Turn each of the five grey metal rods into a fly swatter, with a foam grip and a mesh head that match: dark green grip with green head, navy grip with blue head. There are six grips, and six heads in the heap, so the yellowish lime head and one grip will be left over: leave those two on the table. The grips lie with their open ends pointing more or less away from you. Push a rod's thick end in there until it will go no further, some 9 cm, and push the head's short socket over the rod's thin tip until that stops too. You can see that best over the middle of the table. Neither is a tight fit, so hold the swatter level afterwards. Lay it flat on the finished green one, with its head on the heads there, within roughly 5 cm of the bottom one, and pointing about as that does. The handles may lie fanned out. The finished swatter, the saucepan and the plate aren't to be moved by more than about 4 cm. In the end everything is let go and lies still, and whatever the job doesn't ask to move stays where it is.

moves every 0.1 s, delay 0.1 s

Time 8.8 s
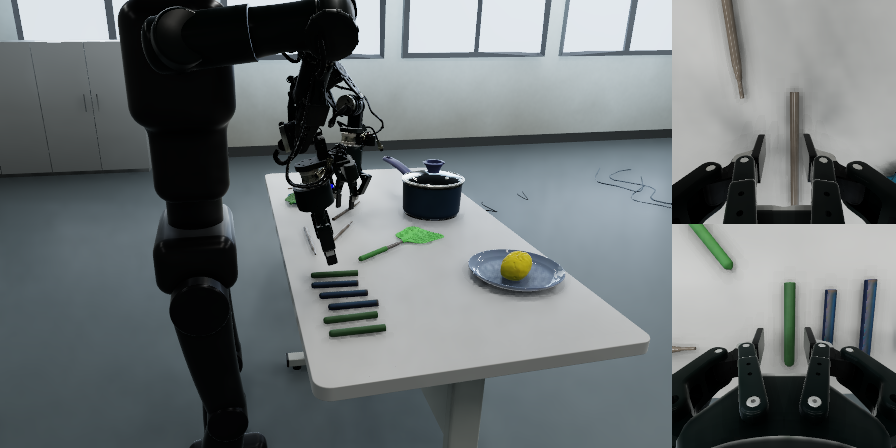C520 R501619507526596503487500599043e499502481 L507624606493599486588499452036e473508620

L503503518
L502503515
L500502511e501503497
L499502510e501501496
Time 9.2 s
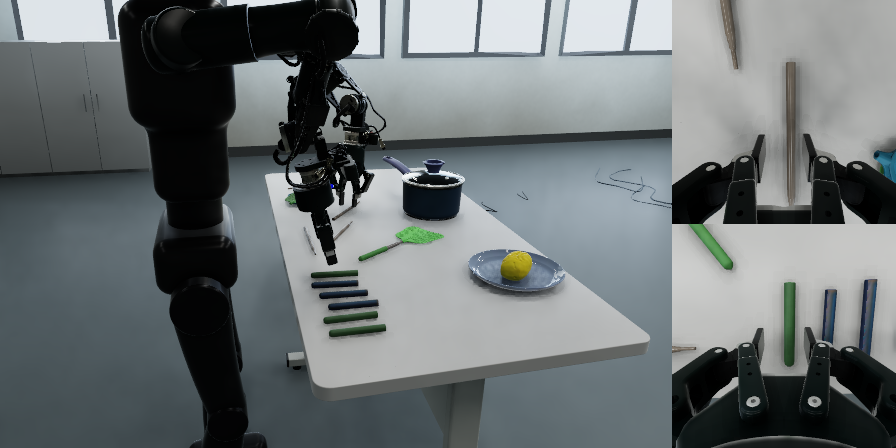C520 R501619507526596503487500599043e499502482 L508625613493599486588499453036e472511622

L502501508
L502501507
L499502507
L500502508
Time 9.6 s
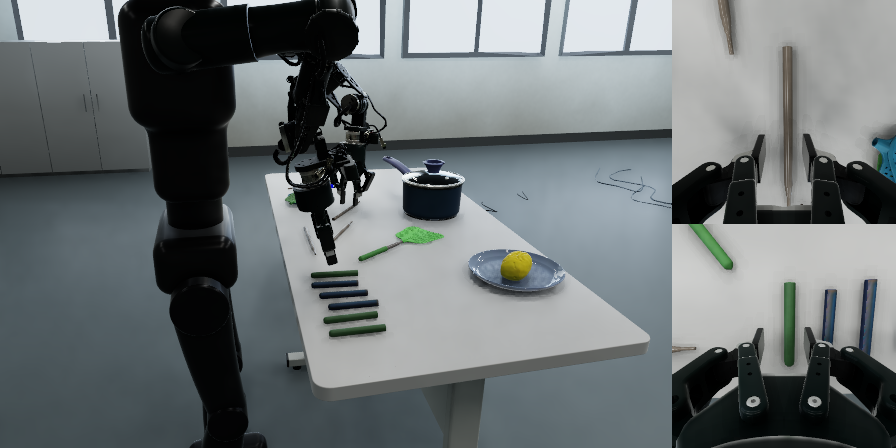C520 R501619507526596503487500599043e499502482 L510625615493599486588499452036e472512621

L499502506
L498502503
L498501502
L498501501
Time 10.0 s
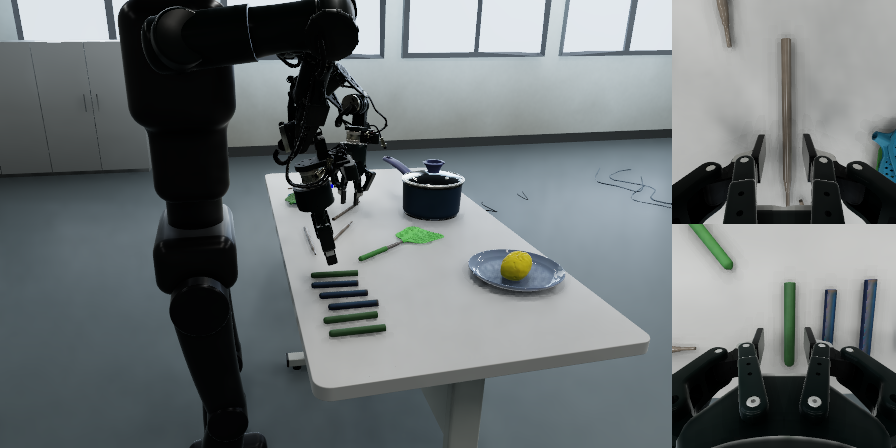C520 R501619507526596503487500599043e499502482 L510625617493599486588499452036e472513622

L498501501
L497501501
L498501501
hold
hold
